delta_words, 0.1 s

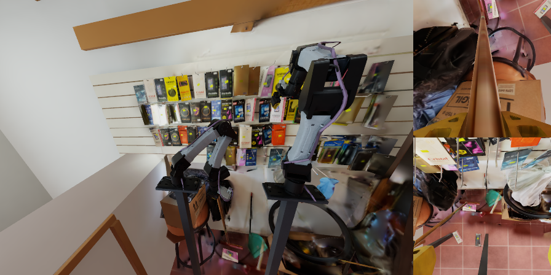R 408 101 635, 6 87 49, 99 1 -14, 82. L 23 638 576, 10 97 24, -49 26 -83, 22. Camera 672, -3 36 93, 100 7 0

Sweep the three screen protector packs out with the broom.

R right 0 tipaway 0 open 1 L right 2 up 1 away 2 tipaway 1 close 22
